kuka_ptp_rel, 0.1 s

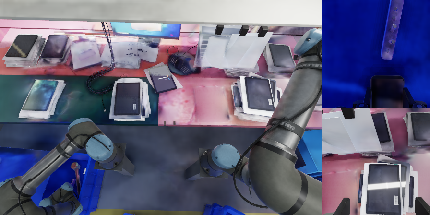R joints -117 -71 -90 -83 103 -23, 358 -571 1284, 50 -1 -86, -2 -100 0, 88. L joints 51 -183 -93 8 91 131, -296 712 265, 0 0 -100, 17 -99 0, 43. Camera -178 13 1790, 46 1 -89, 6 -100 2

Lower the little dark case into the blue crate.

R: GRIP(87.6)
L: PTP_REL {A1 0.01, A2 0.19, A3 -0.19, A4 0.01, A5 -0.01, A6 0.01}
L: GRIP(2.8)
